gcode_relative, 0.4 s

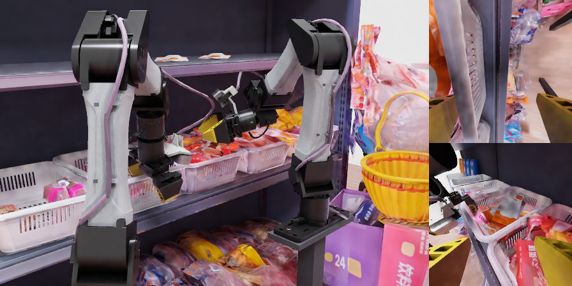R 324 -220 169, 53 82 -23, 84 -55 -2, 80. L 282 -20 76, 22 -13 -97, -98 -3 -21, 94. Camera -482 489 412, 71 -66 -25, -68 -73 0

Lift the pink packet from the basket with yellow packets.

T1 G91 G1 X0.0 Y0.0 Z0.0 A0.0 B0.0 C0.0 S79.8
T2 G91 G1 X-0.2 Y0.3 Z0.2 A0.0 B0.2 C-0.1 S94.0
